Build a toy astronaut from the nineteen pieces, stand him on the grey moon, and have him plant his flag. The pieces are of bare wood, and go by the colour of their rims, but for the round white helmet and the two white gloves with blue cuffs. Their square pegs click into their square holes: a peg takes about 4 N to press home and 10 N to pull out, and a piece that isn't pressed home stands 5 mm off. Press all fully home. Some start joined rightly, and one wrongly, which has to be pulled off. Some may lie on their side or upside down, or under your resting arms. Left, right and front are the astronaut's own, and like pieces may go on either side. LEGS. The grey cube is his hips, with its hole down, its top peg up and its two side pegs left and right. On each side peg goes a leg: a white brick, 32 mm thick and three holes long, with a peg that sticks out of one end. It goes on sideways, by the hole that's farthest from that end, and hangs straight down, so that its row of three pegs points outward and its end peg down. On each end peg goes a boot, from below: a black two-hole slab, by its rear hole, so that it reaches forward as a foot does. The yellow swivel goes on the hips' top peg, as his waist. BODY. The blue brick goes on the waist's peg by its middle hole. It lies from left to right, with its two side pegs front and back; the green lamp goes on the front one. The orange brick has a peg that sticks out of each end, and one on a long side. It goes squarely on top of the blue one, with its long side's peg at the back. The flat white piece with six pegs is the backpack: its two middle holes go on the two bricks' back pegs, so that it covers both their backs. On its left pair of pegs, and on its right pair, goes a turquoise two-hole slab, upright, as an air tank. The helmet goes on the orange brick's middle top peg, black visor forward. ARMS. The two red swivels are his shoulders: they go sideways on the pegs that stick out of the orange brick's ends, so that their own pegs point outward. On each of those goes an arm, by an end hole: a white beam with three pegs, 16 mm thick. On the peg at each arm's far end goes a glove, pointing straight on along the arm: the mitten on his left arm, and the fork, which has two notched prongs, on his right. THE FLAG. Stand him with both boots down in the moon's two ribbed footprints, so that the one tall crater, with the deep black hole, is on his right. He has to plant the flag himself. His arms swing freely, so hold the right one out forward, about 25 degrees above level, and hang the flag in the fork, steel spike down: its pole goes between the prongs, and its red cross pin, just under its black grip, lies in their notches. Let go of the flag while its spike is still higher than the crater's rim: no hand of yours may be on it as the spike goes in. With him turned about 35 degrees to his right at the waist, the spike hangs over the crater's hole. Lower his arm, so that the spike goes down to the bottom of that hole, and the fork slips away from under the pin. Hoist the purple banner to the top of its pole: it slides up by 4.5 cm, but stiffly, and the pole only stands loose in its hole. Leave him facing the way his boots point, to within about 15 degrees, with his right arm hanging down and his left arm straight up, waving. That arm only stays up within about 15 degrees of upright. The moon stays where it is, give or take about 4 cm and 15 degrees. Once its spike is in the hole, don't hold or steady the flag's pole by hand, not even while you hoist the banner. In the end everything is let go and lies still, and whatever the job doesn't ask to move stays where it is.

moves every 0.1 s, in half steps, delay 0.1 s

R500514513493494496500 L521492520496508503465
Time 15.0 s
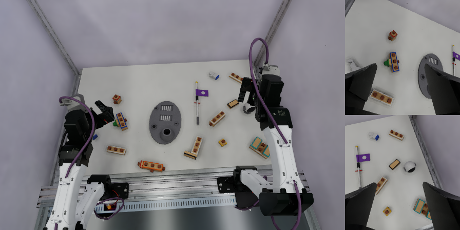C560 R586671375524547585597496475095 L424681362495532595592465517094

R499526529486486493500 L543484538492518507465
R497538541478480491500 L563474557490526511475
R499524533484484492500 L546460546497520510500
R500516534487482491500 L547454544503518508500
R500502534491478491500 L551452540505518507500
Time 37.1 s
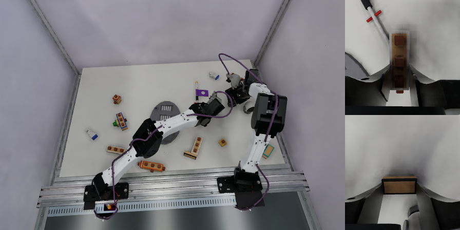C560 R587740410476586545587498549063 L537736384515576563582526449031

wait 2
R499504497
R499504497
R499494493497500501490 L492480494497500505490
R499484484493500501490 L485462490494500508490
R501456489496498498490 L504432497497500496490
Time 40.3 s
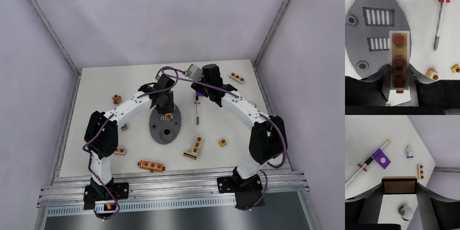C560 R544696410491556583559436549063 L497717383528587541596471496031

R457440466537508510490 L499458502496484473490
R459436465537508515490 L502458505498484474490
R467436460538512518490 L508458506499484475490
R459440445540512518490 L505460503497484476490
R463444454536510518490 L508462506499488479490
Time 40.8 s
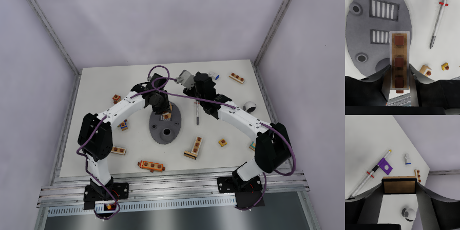C560 R533690402488542590560431540063 L493714381532587538592462508031

R468444452535510523490 L511464510503492481490
R477446450535512527490 L515468510505496487490
R470448435536512530490 L516474508506498489490
R474452446533510528490 L516472513507498490490
R477454445531512532490 L517472511506498489490
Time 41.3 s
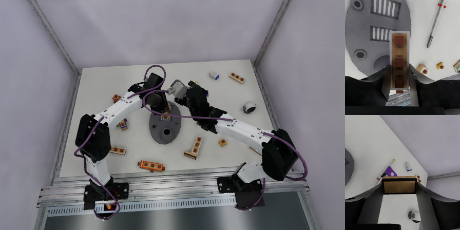C560 R522686391483528594563430532063 L492713380534586538590459513031

R485460443529514535490 L517472511506496489490
R478466425530512538490 L517474511506496489490
R482466439525510535490 L513476509505498491490
R487472442524512537490 L515480506502496492490
R489480443520514540490 L517482502498494490490
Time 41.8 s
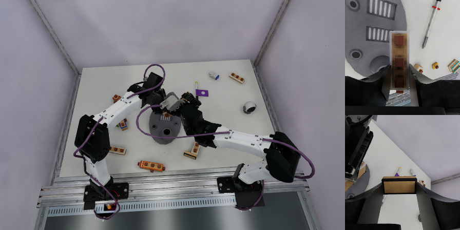C560 R513683380478514597570434526063 L494711381537585539588455514031

R483494428519512541490 L519482498497492489490
R486494441513510536490 L518484500498494490490
R487508451509508530490 L518480496499494493490
R489526456505508521490 L516478490499496493490
R483546451502504514490 L516478486499496493490
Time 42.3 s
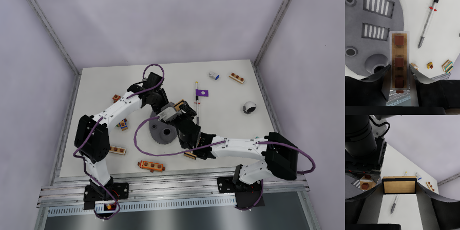C560 R507682369477503597579443521063 L495710381538584538585452520031

R477550445501502512490 L518480482
R486538457501504512490 L516486481
R495530470501506516490 L513492480
R500528478502506519490 L508498480
R502526483502506519490 L506500480
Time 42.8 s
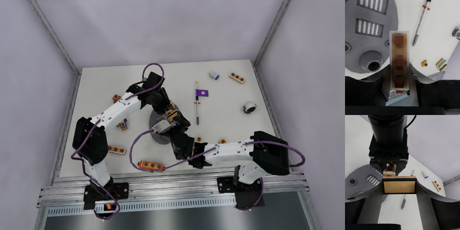C560 R500690361473503596579443524063 L497706379541582540583448522031

R502526483502506517490 L502502479
R505520487501506516490 L501506480
R512516495502506514490 L498512481
R517514502501508512490 L498516483495502504490
R520514508500508509490 L497518485495502504490
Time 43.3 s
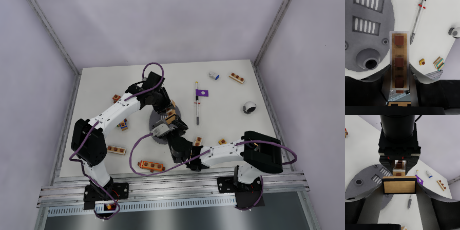C560 R497693360473501596582447523063 L498704378542581541582447521031

R521516511499508506490 L498518486495502504490
R520514508499508506490 L499516488495502504490
R520512506499506506490 L501512489
R519512503499506506490 L500510491
R517510502499506506490 L498510495
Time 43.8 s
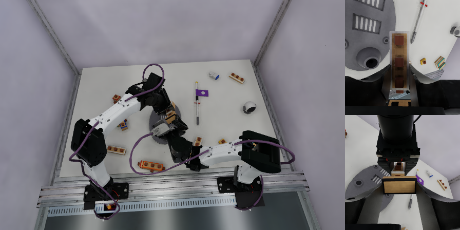C560 R498694360474500596582448523063 L498705377542582540582447521031

R519510503499506506490 L496510495
R517510502500506504490 L495508497
R517510502500504504490 L496506498
R512506502 L497504501
R509502500
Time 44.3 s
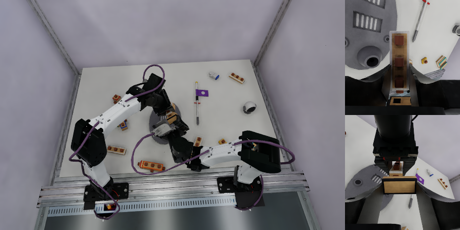C560 R499695360475500597583449522063 L498706376541582539583449521031

R504498500
hold
hold
hold
hold
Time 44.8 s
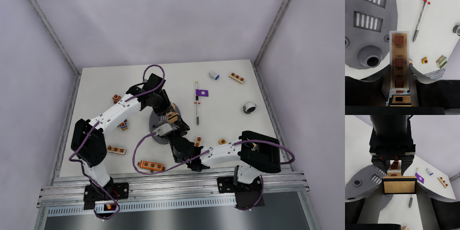C560 R500695361476500597584450521063 L498706376541583539583449521031

R500498504503500499490
R502498510507502499490
R502500514507502499490
R502506519505500498490
R500502513
R498498508
R492498503502496496490
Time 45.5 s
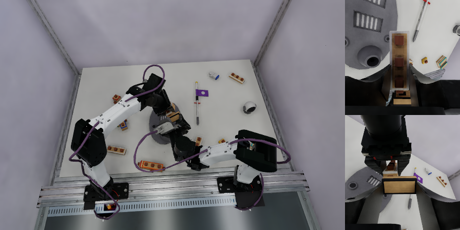C560 R501696363479497598586451517063 L498706376541583539583449521031

R491500500503494495490
R491500500503494495490
R491502500503494495490
R491502500500496496490
R494502499
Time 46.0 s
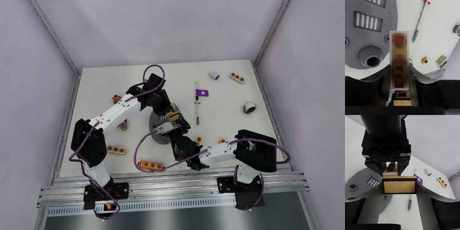C560 R501695363478496597585451518063 L498706376541583539583449521031

R496502500
hold
hold
hold
hold
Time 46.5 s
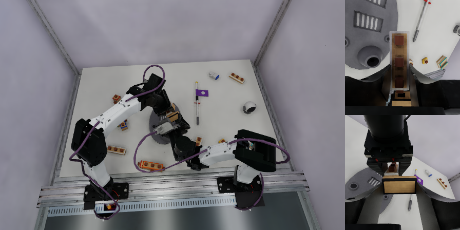C560 R500696363477497597585450519063 L498706376541583538583449522031

R496500500
R491502500
R491500500
R493496501
R496488500503502508490
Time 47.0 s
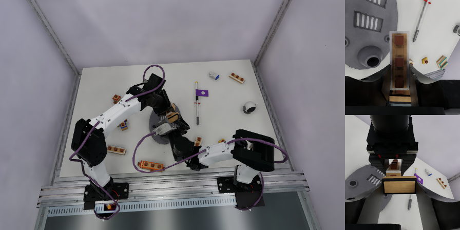C560 R500698363477498597583448519063 L498706376541583538583449522031

R496484500503502508490
R496484500503502508490
R497482501503502508490
R497482501503502508490
R499486502503502508490
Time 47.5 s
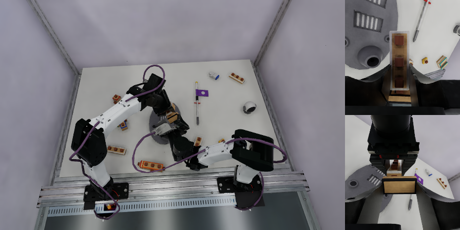C560 R500698363477498597583448519063 L498706376541583538583449522031

R500492500
R502496501
hold
hold
hold
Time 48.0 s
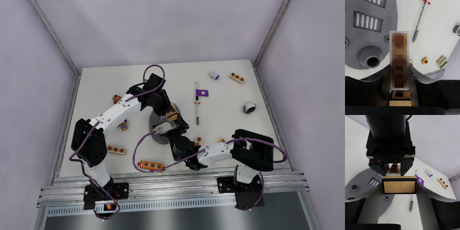C560 R500696364477496597585451518063 L498706376541583538583449521031

hold
R501504503
R503504504
R503506506
R501506507
R502506510
R503506513
R500504509
R499504506
R500504504
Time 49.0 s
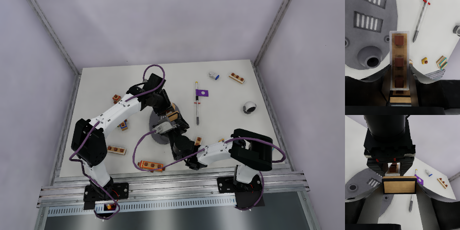C560 R500697365478496598585451517063 L498706376541583539583449522031

R498504504
R498504504
R498504504
R499504502
R499504502
R500504500
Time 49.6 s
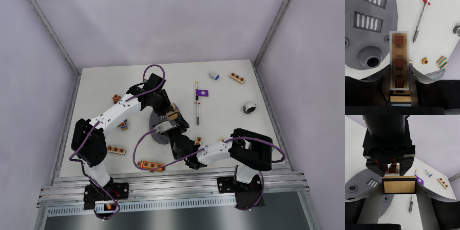C560 R500697365478496597585451517063 L498706376541583539583449522031

R498504499
R499504497
R499504497
R499504497
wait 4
R509512514496500491490 L506500480494504499490
R518522527493502483490 L510498463488510496490
R524526528491504478490 L513496448482512495490
R531528527493508474490 L518494435479516493490
R531526518493514487490 L516492434479516493490
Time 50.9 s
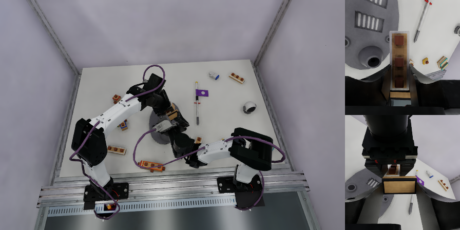C560 R500698367476498597584449520063 L497707376540583538583450522031

R532528517493520501490 L516492434479518493490
R528528515495520504490 L515492440481516493490
R525524513496520507490 L513492448485514494490
R521516511496516503490 L512492459488510494490
R518510509496512498490 L512492468489508494490
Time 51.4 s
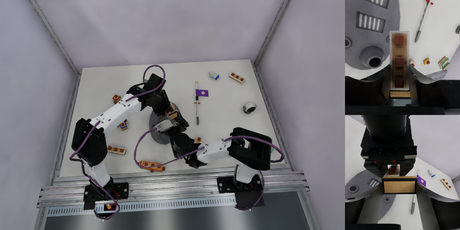C560 R499698367476497597586452519063 L497707376539584538584451521031

R515504506496510498490 L511492474492506494490
R513502505496508498490 L510492480494504495490
R512500504497506496490 L509492482494504495490
R510498503499504497490 L508492488497502494490
R508496502 L507492495498502495490
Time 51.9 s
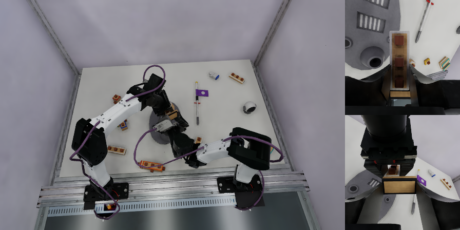C560 R499699367476497597586452519063 L497707376539584538585451521031

R504492500499502497490 L506492501500500496490
R504492500 L505492503
R504492500 L505492503
R504492500 L505492503
R506490501 L508492502
R506490501 L508492502
R506490501 L508492502
R504492500 L506492501
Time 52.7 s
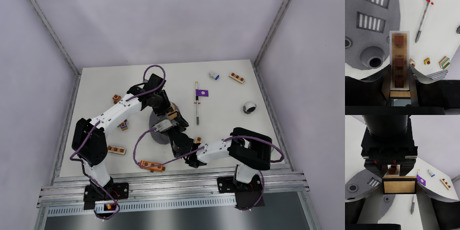C560 R499699367477498597585451520063 L497707376539584538584451521031

R504494502 L506494501
R502494501 L504496502
R502496501 L504496502
L504498502
L504498502
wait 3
R496494498501498503490 L499500511504498500490
R494490495 L498502517505496503490
R490490493503496504490 L495502522507496504490
R488488492503494504490 L495504527509494505490
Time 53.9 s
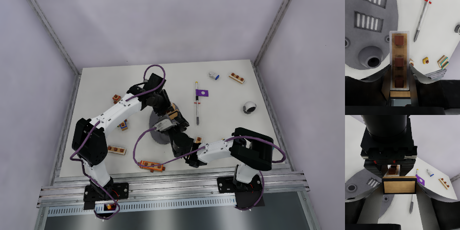C560 R500698367478498597585451519063 L498706376541583538584450521031

R488486492502494505490 L491506531510494507490
R488486489502492505490 L490506533510494507490
R488486489501494507490 L490506528509494505490
R486486488502494510490 L489504526509494505490
R483486489502492510490 L487504525509492505490
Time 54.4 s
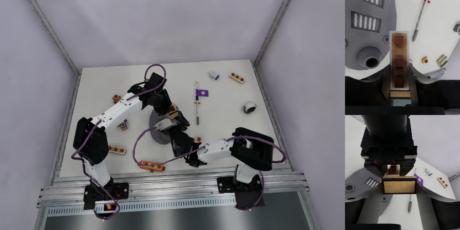C560 R501698368479499598585450518063 L499706377542583537584449520031

R483486489502492510490 L487504525509492505490
R483486489502492510490 L487504525509492505490
R483486489502494510490 L487504525509492505490
R485486490502494510490 L487504525509492505490
R485486490502494510490 L487504525509492505490
R485486490502494510490 L487504525509492505490
R485486490502494510490 L488504523509494505490
R485486490502494510490 L488504523509494505490
R485486490502494510490 L487504525509494505490
R485486490502494510490 L488504523509494505490
R485486490502494510490 L487504525509492505490
R485486490502494510490 L488504523509494505490
R488490494503496508490 L489504517507494504490
R491494495502496505490 L489504512505496503490
R494496499 L492502507
R497500501501498503490 L493502501503498504490
R500502504499500502490 L494502495501500503490
R498504504 L494502495
R498502504 L494502495
R498502504 L494502495
R498502504 L494502495
R498502504 L494502495
R499502502 L494502495
L493502496
L496500495
L496500495
L497500496
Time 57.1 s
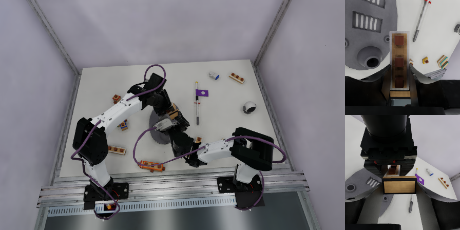C560 R500698367478499598585451519063 L498707376541583537584449521031

R503500504
R503500504
R503500504
R503500504
R505500503500504500522
R510498503500506500522
R514502478499504497521
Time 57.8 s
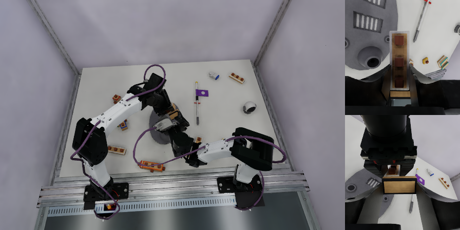C560 R500698367478498597585451519073 L498707377541583538584449521031

R519514454497502492500 L500502491
R530518446496502487500 L500502491497506501490
R547524452496506482500 L501502494502510501490
R553538476496508473500 L471504492506510505490
R548552491493508465500 L442508490512510508490
